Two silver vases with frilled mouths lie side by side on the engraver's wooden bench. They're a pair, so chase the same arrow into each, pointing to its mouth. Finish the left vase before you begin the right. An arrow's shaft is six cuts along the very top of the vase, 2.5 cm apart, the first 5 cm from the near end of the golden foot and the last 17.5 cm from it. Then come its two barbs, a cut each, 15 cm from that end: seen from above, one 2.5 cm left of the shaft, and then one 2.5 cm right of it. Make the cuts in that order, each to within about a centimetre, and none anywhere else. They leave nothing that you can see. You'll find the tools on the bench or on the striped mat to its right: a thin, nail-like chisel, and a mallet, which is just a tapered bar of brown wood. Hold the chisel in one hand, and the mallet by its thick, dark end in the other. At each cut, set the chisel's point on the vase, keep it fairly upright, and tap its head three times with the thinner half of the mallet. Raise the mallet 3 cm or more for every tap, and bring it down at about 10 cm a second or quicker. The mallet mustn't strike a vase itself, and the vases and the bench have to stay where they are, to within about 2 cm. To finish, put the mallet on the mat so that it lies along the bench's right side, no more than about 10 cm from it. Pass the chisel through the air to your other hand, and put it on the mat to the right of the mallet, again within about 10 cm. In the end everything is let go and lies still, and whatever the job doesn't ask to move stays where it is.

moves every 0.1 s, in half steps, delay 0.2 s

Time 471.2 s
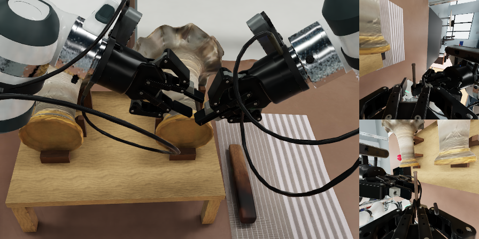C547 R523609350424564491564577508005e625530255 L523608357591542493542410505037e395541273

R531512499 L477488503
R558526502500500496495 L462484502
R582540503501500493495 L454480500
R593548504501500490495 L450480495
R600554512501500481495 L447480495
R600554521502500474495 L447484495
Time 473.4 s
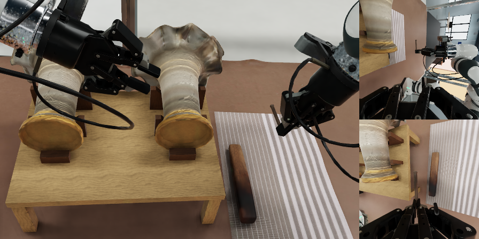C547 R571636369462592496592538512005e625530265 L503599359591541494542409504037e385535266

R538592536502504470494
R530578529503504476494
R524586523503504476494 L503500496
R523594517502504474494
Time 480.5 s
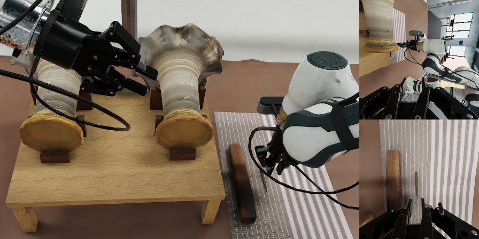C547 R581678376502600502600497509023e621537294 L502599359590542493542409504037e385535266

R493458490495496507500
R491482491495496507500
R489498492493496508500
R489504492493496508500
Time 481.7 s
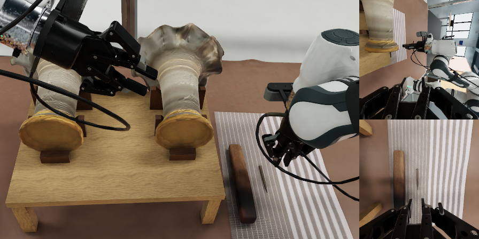C547 R581669374500600500599500510023e622534286 L502599359590542493542409504037e385535266

R497502506
R497504504
R499506503
R498506501
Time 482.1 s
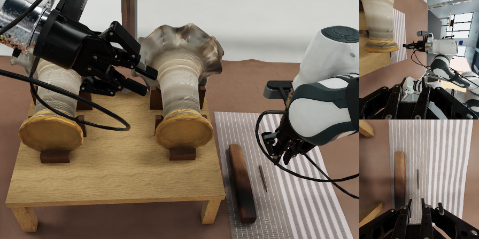C547 R581668375500600500599500510023e622534286 L502599359590542493542409504037e385535266

R498506501
R499504503
hold
hold
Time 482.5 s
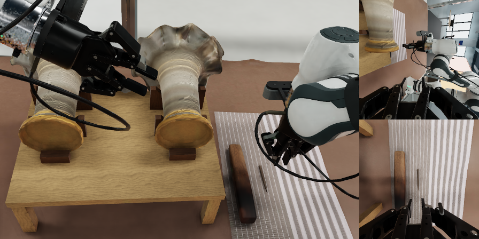C547 R581669375500600499599500510023e622534287 L502599359590542493542409504037e385535266

hold
hold
hold
hold
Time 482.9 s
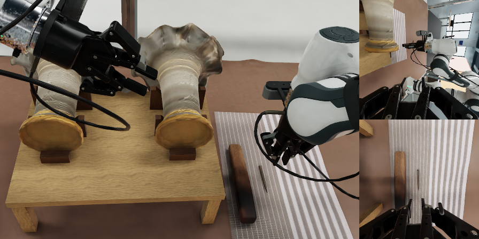C547 R581669375500600499599500510023e622535287 L502599359590542493542409504037e385535266

hold
hold
hold
hold
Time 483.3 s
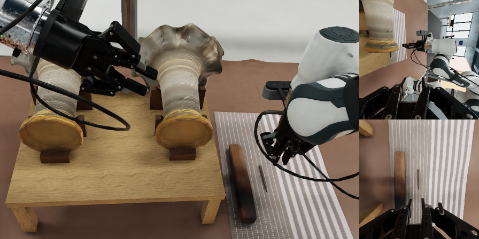C547 R581669375500600499599500510023e622535287 L502599359590542493542409504037e385535266

hold
hold
hold
hold
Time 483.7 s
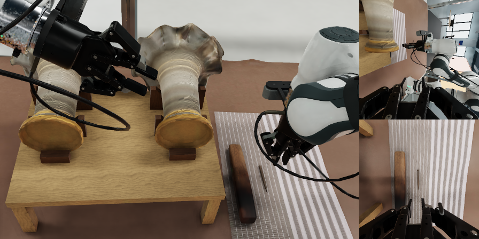C547 R581669375500600499599500510023e622535287 L502599359590542493542409504037e385535266

hold
hold
hold
hold
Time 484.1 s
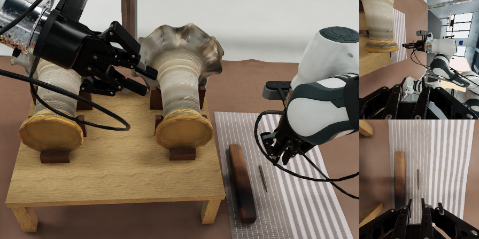C547 R581669375500600499599500510023e622535287 L502599359590542493542409504037e385535266

done
